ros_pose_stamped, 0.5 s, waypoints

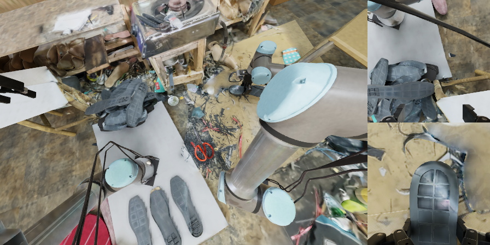R 630 -253 72, -3 -1 -100, 99 11 -3, 69. L 190 608 504, 16 6 -98, -34 94 0, 88. Camera 73 -4 802, 33 15 -93, 18 -98 -9
right_pose: {position: {x: 0.6295, y: -0.2525, z: 0.0717}, orientation: {x: -0.668, y: -0.744, z: 0.014, w: 0.008}}
right_gripper: {position: 0.0687}
left_pose: {position: {x: 0.1902, y: 0.6082, z: 0.5037}, orientation: {x: -0.174, y: 0.981, z: 0.013, w: 0.086}}
left_gripper: {position: 0.0875}

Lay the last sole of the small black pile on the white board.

right_pose: {position: {x: 0.5643, y: -0.1001, z: 0.0888}, orientation: {x: -0.468, y: -0.884, z: 0.014, w: 0.003}}
right_gripper: {position: 0.0279}
left_pose: {position: {x: 0.1903, y: 0.6082, z: 0.5037}, orientation: {x: -0.175, y: 0.981, z: 0.013, w: 0.088}}
left_gripper: {position: 0.0876}
